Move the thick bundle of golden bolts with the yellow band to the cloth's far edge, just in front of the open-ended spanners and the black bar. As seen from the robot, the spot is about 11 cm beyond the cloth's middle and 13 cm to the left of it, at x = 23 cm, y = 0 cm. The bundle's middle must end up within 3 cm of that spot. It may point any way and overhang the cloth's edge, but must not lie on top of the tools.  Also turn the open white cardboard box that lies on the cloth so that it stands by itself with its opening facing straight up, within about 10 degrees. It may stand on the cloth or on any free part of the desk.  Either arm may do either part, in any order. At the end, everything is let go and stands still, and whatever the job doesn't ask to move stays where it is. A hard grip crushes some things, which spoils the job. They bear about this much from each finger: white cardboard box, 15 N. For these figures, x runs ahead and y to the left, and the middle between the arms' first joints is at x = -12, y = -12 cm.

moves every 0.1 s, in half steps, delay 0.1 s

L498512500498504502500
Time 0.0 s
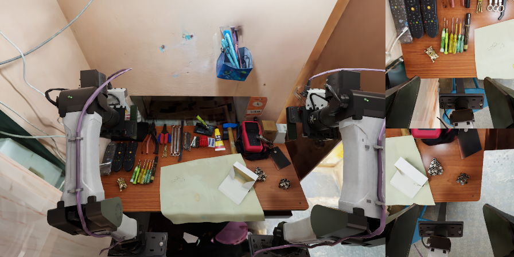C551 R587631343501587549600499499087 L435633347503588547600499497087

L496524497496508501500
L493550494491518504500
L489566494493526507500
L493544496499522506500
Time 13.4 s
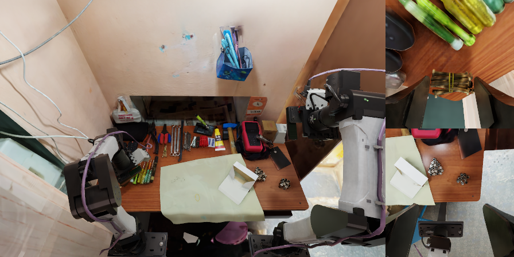C551 R587631343501587549600499499087 L419697336505600498559496420060

L503470507508494502490
L502472511510496502490
L502474513509496504490
L502482511507498504490
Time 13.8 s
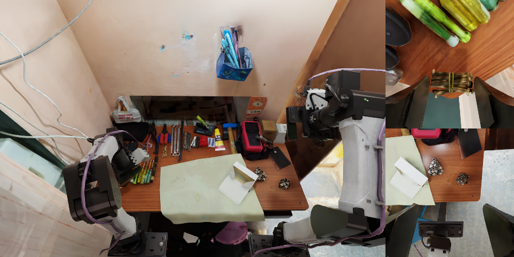C551 R587631343501587549600499499087 L419695336505600499561496421060

L501492506
hold
hold
hold
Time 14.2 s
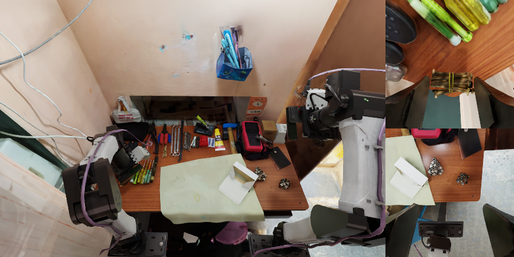C551 R587631343501587549600499499087 L420693336504600501562498421060

L504488503500496500490
L509476506500492500490
L523448509500480500490
L533426509500472500490
L553412511498460498490
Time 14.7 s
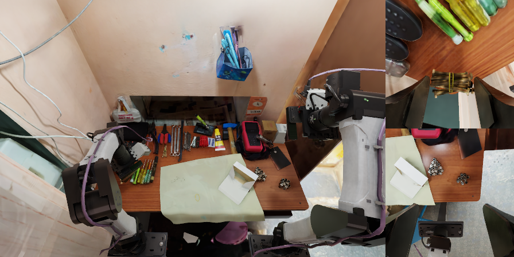C551 R587631343501587549600499499087 L422688339504600503565500424060

L566406507496450497490
L579430504493446496490
L582456500490446498490
L574482497486450497490
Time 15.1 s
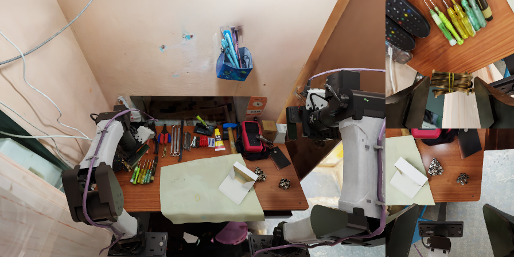C551 R587631343501587549600499499087 L432673344504600508578502438060

L573502504486452499490
L574512515488454500490
L579516522490456500490
L555516519492464500490
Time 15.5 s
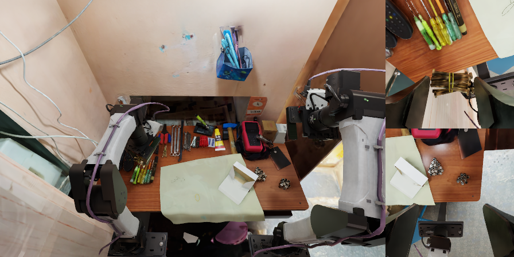C551 R587631343501587549600499499087 L445670345504600506589499455060

L555516521494464501490
L561516522493462503490
L578516530493460503490
L561518522493470503490
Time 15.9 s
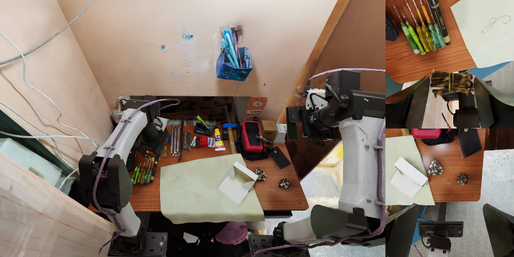C551 R587631343501587549600499499087 L456669348503600506595499469060

L557526522493464503490
L559532522493460503490
L566534528493460503490
L568554526494458501490
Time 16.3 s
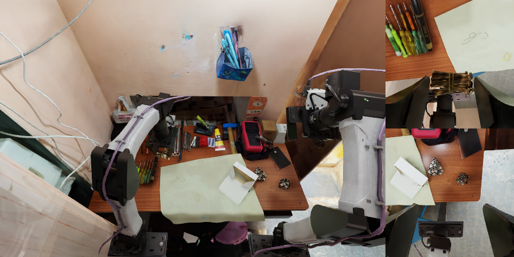C551 R587631343501587549600499499087 L467670352503600505599498484060

L560570524496454501490
L548574526498456502490
L541592529500462502490
L533608527500466502490
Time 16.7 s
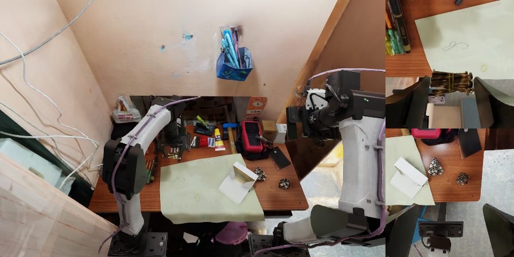C551 R587631343501587549600499499087 L476676353502600504600498504060

L530620524500468502490
L527624526502472502490
L525624528504478501490
L521606527504484499490
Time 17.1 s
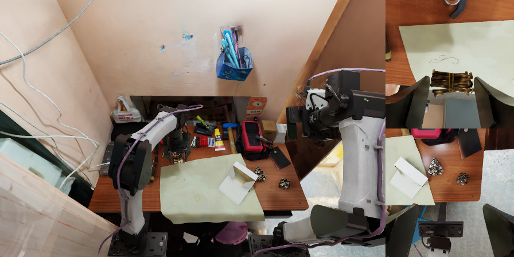C551 R587631343501587549600499499087 L480689354500600501598500518060

L516594524504490499490
L512586521504494499490
L509576514
L506568509
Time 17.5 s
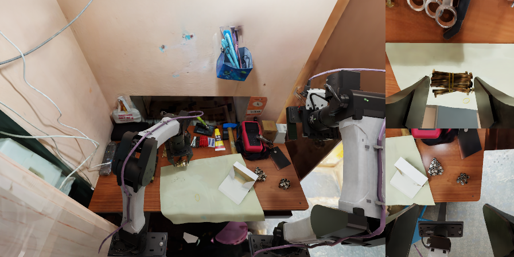C551 R587631343501587549600499499087 L482699356501600503597499524060

L505554505
L503544505
L502540500
L500540498
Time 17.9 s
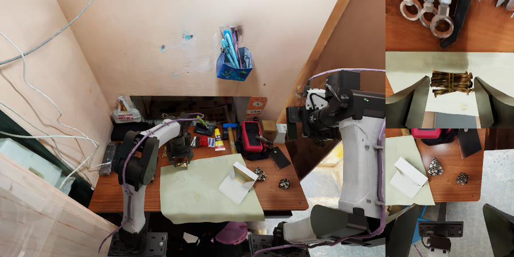C551 R587631343501587549600499499087 L482702357501600504597498524060

L498540498
L498540498
L498534498
L500520500
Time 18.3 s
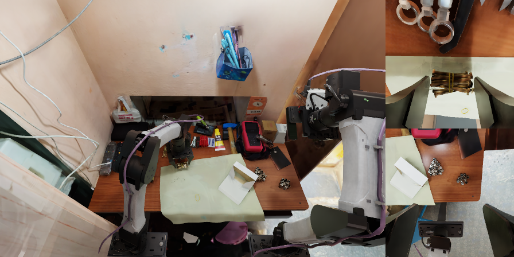C551 R587631343501587549600499499087 L482705357501600503597499524060

L502506502502500500514
L502500502502500500513
L500500502502500500511
hold
